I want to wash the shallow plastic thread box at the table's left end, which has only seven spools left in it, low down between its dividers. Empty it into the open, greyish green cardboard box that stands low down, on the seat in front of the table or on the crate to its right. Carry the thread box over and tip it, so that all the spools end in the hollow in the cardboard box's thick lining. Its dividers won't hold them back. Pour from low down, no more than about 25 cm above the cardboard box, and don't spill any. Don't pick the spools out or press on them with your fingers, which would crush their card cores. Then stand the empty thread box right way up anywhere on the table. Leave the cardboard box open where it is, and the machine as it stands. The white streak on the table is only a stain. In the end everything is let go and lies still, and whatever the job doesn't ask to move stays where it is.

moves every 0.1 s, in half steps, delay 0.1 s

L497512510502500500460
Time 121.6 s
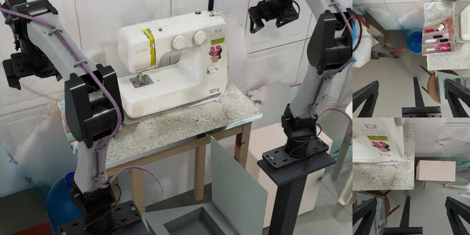C537 R568650557479588543591502541090 L413651482480589541591501542090

L495522520504500501460
L488550543508502499460
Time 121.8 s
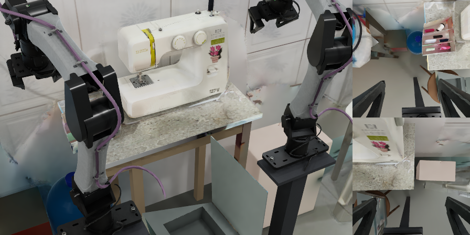C537 R568650557479588543591502541090 L413652483480589541591501542061

L485568564514502500477
L479592588522502501487
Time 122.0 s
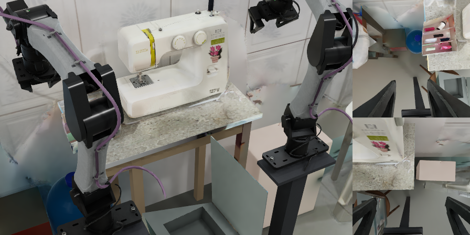C537 R568650557479588543591502541090 L413657484481590540591501541036

L474604607528502502500
L473608617536502503500
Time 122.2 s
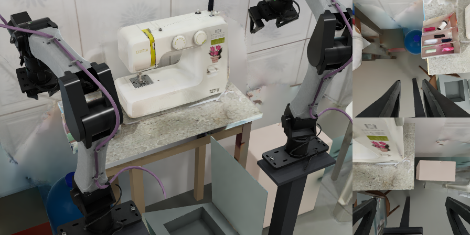C537 R568650557479588543591502541090 L413667489483589541592499540029

L470604621540502506500
L475596618543500508500
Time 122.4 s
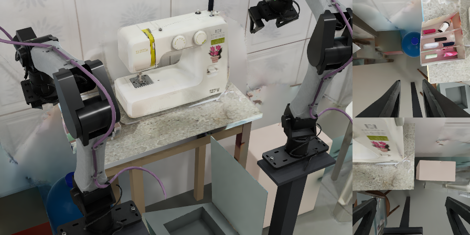C537 R568650557479588543591502541090 L412679495484588544592496539029

L477586614545500509500
L480578606547500509500
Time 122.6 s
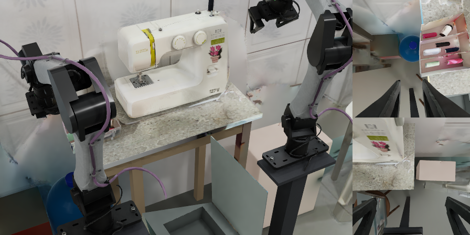C537 R568650557479588543591502541090 L411692503484585550592494538029

L482572598547500509500
L485556587545500509500
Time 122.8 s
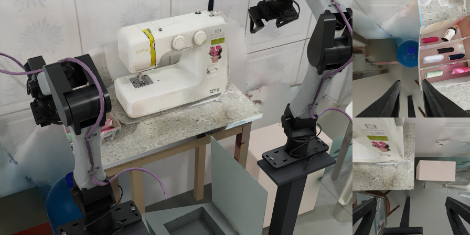C537 R568650557479588543591502541090 L411700506484582554592492538029

L491542577543502508500
L490516565539502510500
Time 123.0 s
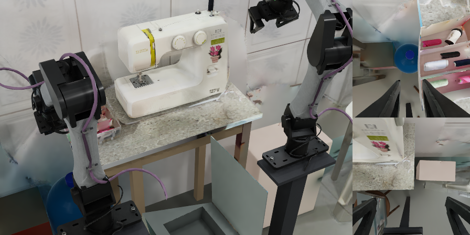C537 R568650557479588543591502541090 L411708510484579559592491538029

L492502553533502509500
L494486542525500506500
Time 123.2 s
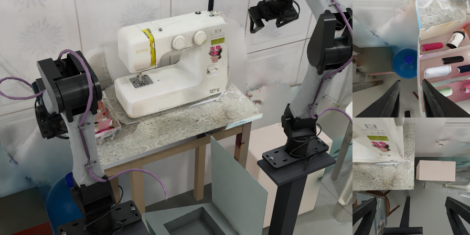C537 R568650557479588543591502541090 L411711513483575564592490537029

L496482530520500503500
L499486520514500502500
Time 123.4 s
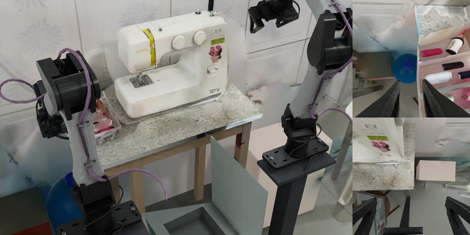C537 R568650557479588543591502541090 L410711516481571568593490536029

L502492512510502499500
L503498508506502499500
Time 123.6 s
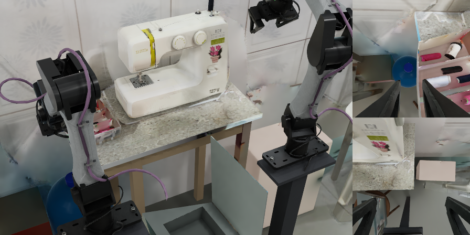C537 R568650557479588543591502541090 L409710517480569569593490536029

L505498507
L503500507
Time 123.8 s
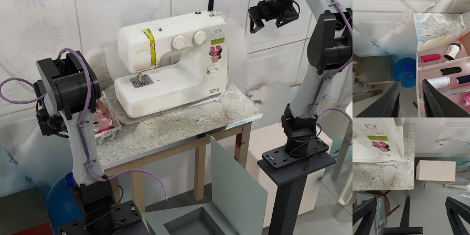C537 R568650557479588543591502541090 L410709517481568570593489536029

L503502505
hold
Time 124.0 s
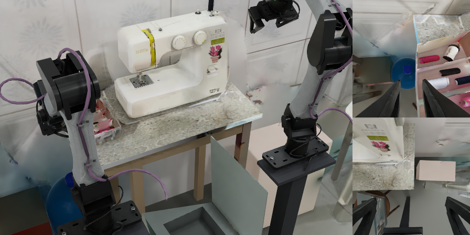C537 R568650557479588543591502541090 L410709518481568571593489536029

hold
hold
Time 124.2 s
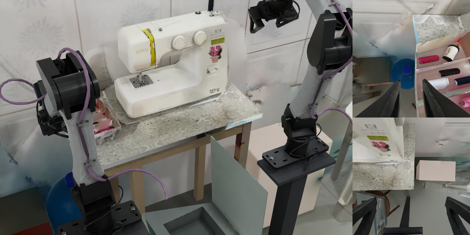C537 R568650557479588543591502541090 L410709518481568571593488535029

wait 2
L504510503500500500490
L507522505500502500490
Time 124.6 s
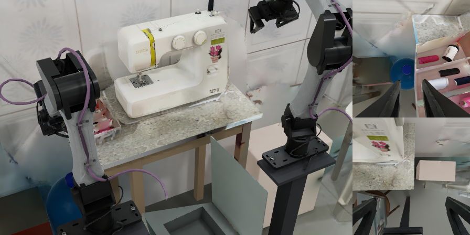C537 R568650557479588543591502541090 L410709518482568571593488535027

L508538511500502500495
L505546519
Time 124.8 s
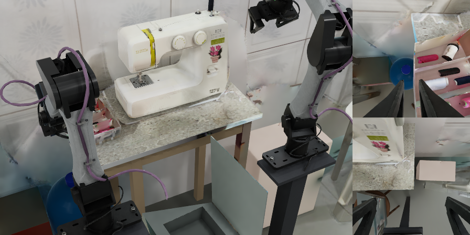C537 R568650557479588543591502541090 L411713518483568571593488534020

L499538522
L493526523
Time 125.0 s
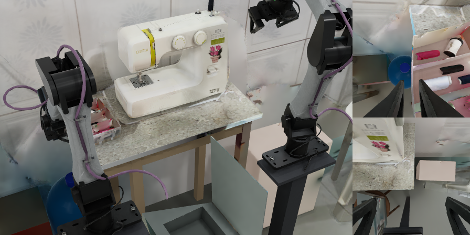C537 R568650557479588543591502541090 L412717519484569570593487534020

L487508518505496505500
L488498516505496505500
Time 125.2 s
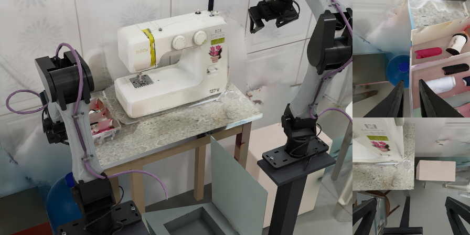C537 R568650557479588543591502541090 L413721520485570570593487533020

L488492512503496505500
L487490508503496505500
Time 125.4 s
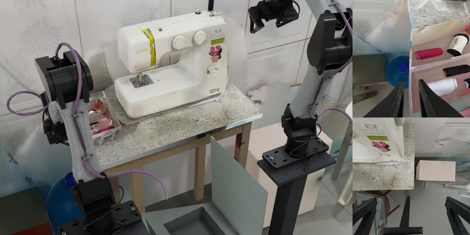C537 R568650557479588543591502541090 L413721521485569571593486533020

L487492506501496504480
L487492506501496504480
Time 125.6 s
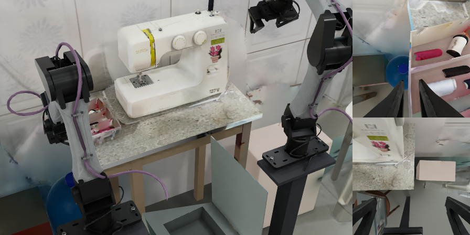C537 R568650557479588543591502541090 L413720521485569571593486533007

L487494506501496504493
L489494506501498504494
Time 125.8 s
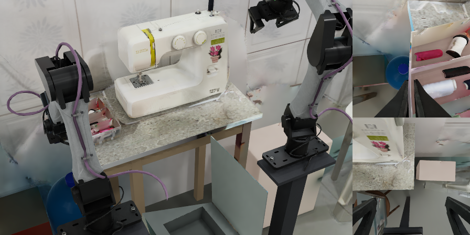C537 R568650557479588543591502541090 L413720521485568571593486533007

L489494506501498504494
L491494505
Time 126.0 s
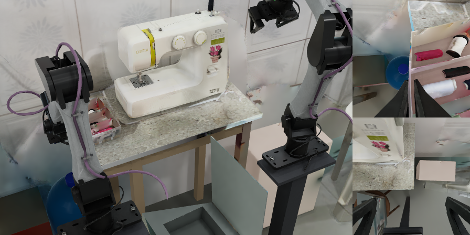C537 R568650557479588543591502541090 L412720521484568571593487534007

L493482505
L495470503
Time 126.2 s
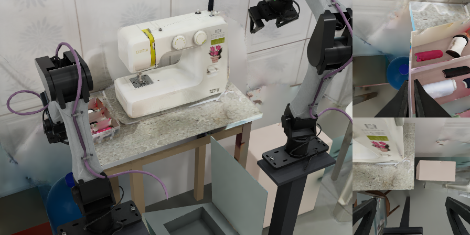C537 R568650557479588543591502541090 L412720522483568571593487535007

L501448496
L505426491
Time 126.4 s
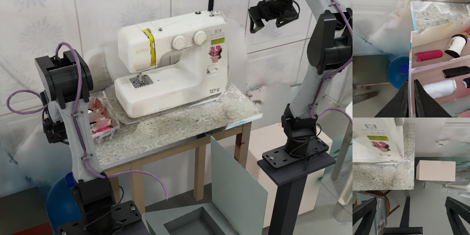C537 R568650557479588543591502541090 L411720521482569570593488536007

L510416485
L512420484506504503494
